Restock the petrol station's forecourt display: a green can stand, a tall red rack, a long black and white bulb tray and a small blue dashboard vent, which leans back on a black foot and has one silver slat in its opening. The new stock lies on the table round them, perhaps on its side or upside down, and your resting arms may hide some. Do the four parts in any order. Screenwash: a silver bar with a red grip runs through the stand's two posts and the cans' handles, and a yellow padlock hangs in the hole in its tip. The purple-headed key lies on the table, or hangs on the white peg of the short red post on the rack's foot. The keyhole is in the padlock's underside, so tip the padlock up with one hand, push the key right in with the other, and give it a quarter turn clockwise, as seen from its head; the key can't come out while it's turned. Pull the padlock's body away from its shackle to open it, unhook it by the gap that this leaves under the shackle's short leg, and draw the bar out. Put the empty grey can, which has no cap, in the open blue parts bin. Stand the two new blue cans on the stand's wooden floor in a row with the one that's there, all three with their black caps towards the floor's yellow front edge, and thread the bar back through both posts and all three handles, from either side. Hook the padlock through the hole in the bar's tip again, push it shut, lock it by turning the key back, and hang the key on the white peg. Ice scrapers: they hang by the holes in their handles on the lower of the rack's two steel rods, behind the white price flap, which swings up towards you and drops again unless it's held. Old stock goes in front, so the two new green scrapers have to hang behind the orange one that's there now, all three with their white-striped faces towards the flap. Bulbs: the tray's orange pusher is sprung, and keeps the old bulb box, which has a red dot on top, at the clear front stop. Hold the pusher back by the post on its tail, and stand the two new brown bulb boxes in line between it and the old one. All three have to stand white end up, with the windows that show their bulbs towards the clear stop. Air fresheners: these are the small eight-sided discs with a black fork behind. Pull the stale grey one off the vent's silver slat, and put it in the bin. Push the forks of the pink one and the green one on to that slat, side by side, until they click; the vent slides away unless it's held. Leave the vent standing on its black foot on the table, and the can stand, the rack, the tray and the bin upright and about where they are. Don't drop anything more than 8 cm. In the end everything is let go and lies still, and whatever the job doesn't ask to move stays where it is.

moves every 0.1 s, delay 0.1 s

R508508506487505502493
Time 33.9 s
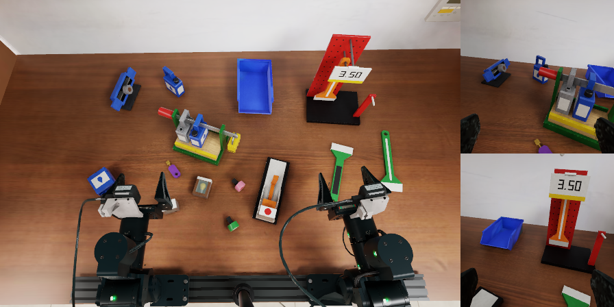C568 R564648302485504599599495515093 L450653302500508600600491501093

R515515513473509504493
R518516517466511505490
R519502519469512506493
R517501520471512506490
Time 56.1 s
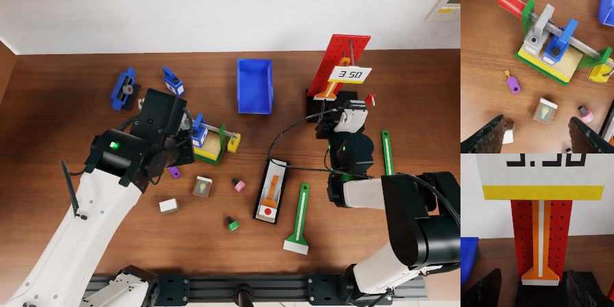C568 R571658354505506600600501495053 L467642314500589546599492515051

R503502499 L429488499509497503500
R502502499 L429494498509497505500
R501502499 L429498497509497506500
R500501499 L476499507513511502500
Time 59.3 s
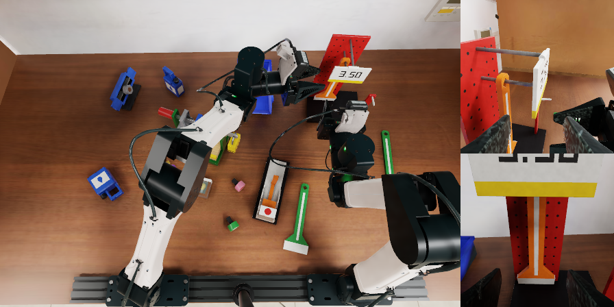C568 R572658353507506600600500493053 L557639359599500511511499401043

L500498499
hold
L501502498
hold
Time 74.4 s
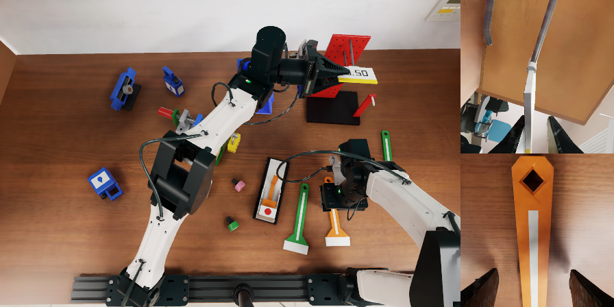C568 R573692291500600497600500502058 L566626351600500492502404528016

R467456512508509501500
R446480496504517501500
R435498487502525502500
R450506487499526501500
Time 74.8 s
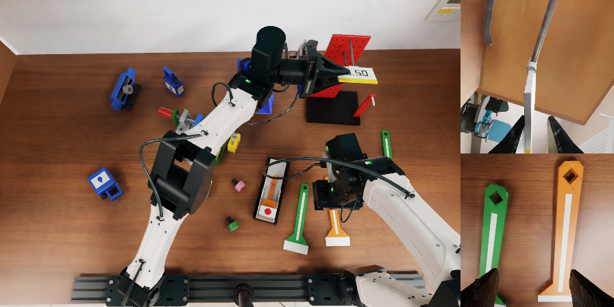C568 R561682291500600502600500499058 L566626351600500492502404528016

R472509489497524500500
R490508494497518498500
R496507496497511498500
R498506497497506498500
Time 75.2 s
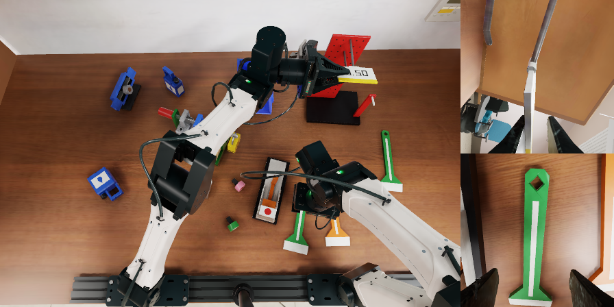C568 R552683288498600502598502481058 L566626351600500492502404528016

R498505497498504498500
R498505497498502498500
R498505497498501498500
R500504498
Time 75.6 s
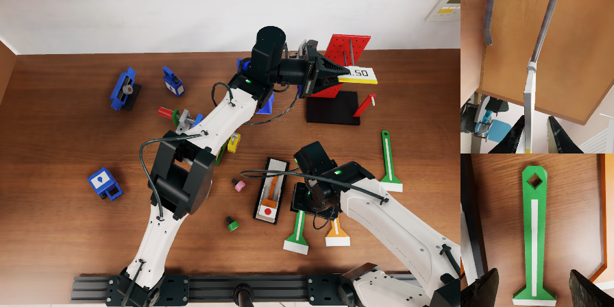C568 R551683288499600501597502477058 L566626351600500492502404528016

R500503499
hold
hold
hold
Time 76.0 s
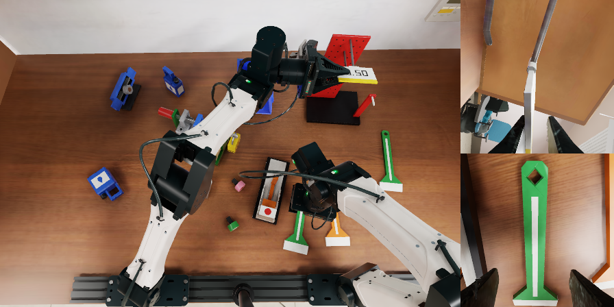C568 R551684287499600499597501476058 L566626351600500492502404528016

hold
R501510501500500499493
R500521502501499499493
R501525499
R502522497
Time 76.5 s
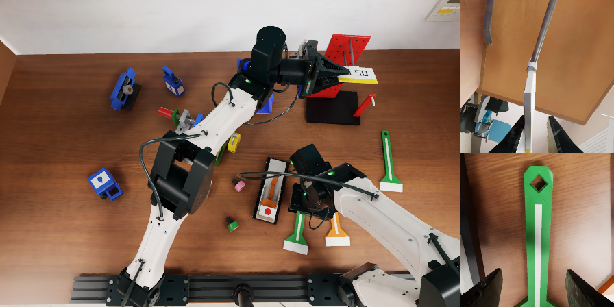C568 R550688288499600501597501477052 L566626351600500492502404528016

R502517498
R501516499
R501510499
R501504499
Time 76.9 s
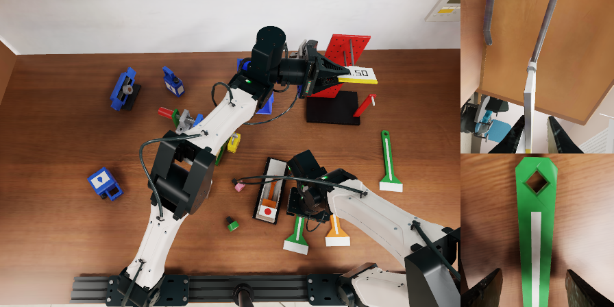C568 R550695288499600500597501477052 L566626351600500492502404528016

hold
hold
R501500500500500500460
R501500500500500500460
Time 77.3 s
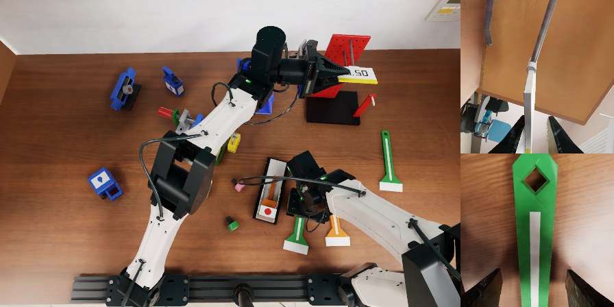C568 R550695287500600500597500477041 L566626351600500492502404528016

R501501500500500500479
R501501500500500500489
R501501500500500500489
R501500500500500500489
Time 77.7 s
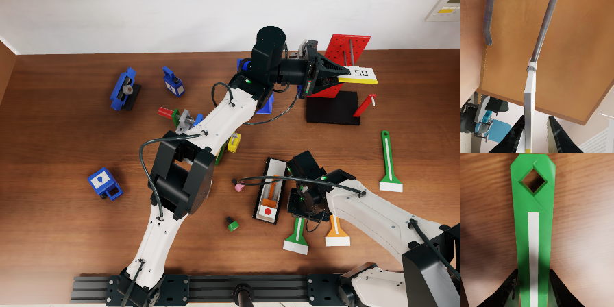C568 R550695287500600500597500477022 L566626351600500492502404528016

R501475505503500500490
R502449511506500499490
R507435537522499499490
R509432567539498500490
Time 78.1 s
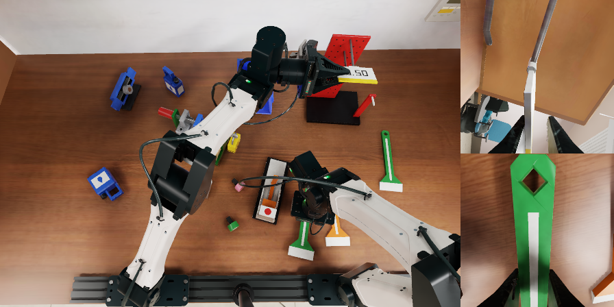C568 R552689285502600499597497477022 L566626351600500492502404528016

R522447568544497494490
R532460561542496489490
R537466556541496486490
R539469550539497484490
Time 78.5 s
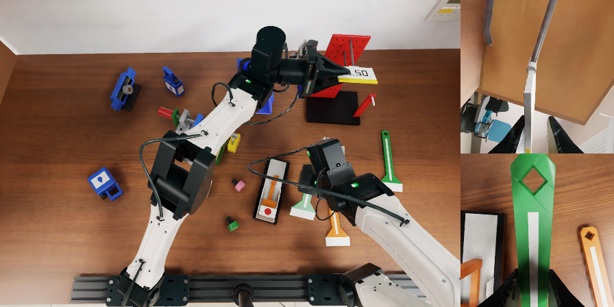C568 R556674308502588547598509480022 L566626351600500492502404528016

R535470551538495484490
R532473550536494484490
R531475549535494484490
R529479548534494483490
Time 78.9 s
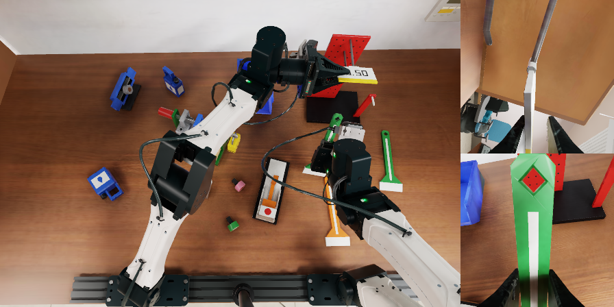C568 R566663330508551585598509485022 L566626351600500492502404528016

R523482549529495485490
R515483552525494486490
R507491548518494489490
R503490547515495492490
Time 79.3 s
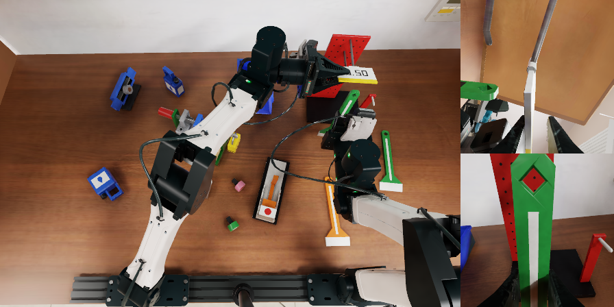C568 R574657346512515598599503487022 L566626351600500492502404528016

R496492535510495496490
R492497525507495498490
R493493515505496499490
R495489512504497499490
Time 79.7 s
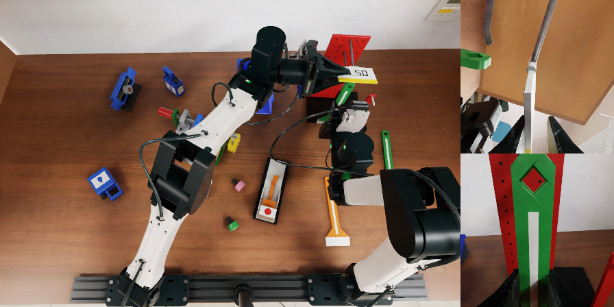C568 R574661355510508599599500490022 L566626351600500492502404528016

R495483511505497499490
R496483511505497499490
R496483511505497499490
R496483510505497499490
R496487508504498499490
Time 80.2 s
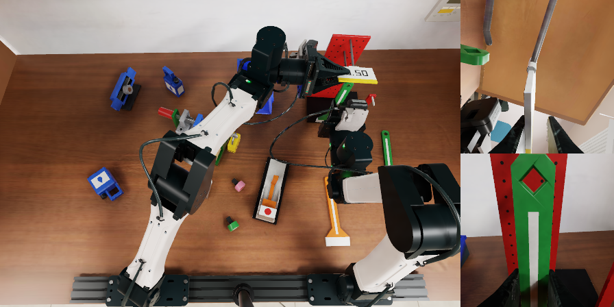C568 R574660356509506599600500491022 L566626351600500492502404528016

R497493504
R499496502
R500498501
hold
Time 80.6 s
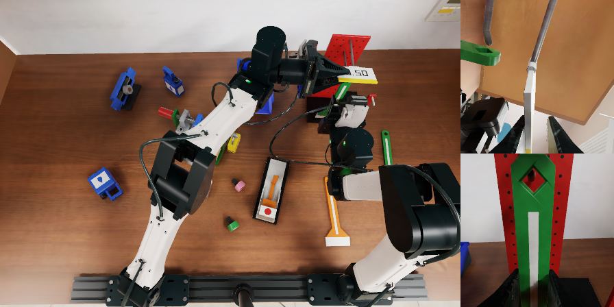C568 R573658357508504600600500492022 L566626351600500492502404528016

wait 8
R500500501
hold
hold
R501502501499500500490
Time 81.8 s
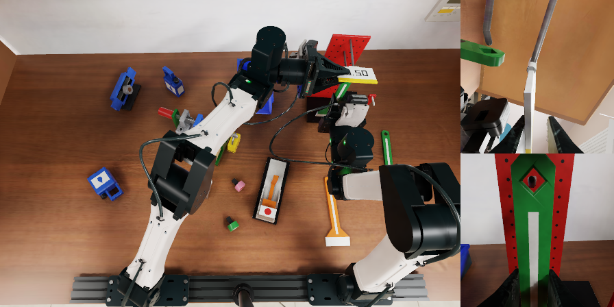C568 R573657358508503600600500492022 L566626351600500492502404528016

R501502501
hold
R499502501
R499502501
R500502501
R500501501499499501490
hold
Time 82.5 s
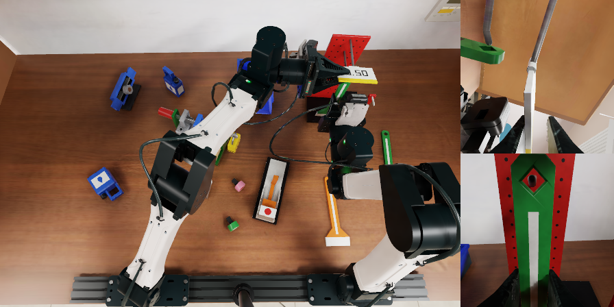C568 R573657358508503600600500492022 L566626351600500492502404528016

hold
R500498501
R500498501
R501498501
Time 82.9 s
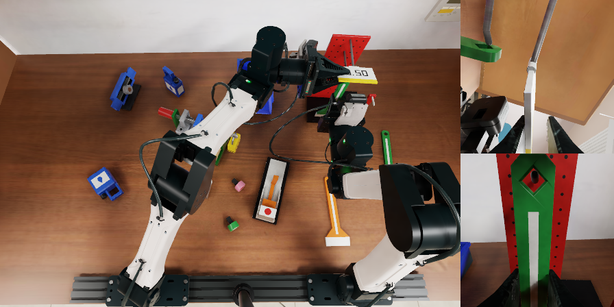C568 R573657358507504600600500493022 L566626351600500492502404528016

R501499501
R501499501
R501499502
R501499503
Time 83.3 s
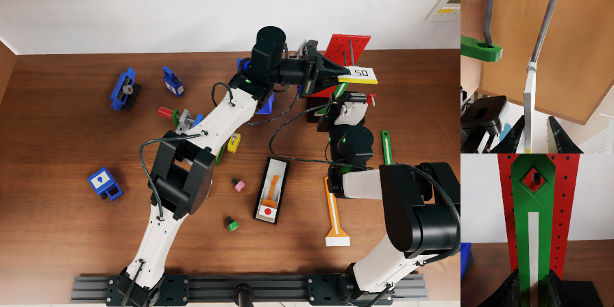C568 R572657359506504600600500494022 L566626351600500492502404528016

R502500504
R502501504
R502503502
R501503501
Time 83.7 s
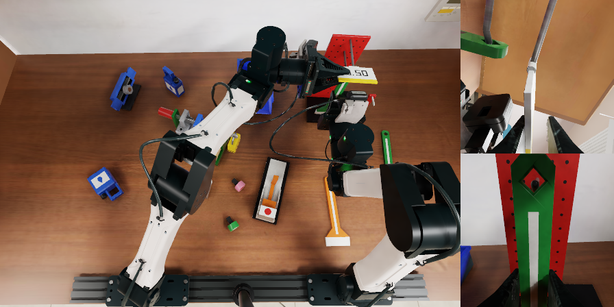C568 R573656360506503600600500494022 L566626351600500492502404528016

R501503501
R500503501
R501503500
R501503500
R501502500
hold
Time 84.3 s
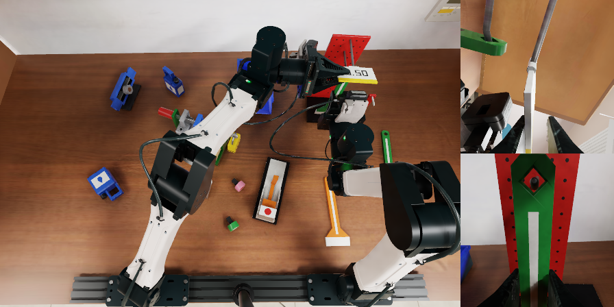C568 R573657360506504600600500494022 L566626351600500492502404528016

hold
hold
R500501503
R501502507
R501502509
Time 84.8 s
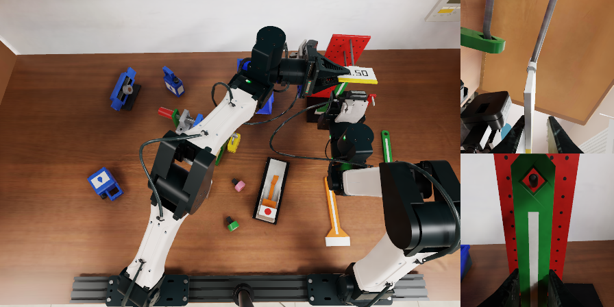C568 R573657361507504600600500493022 L566626351600500492502404528016

R501502510500501500490
R501501510
R501500511501501500490
R501499512
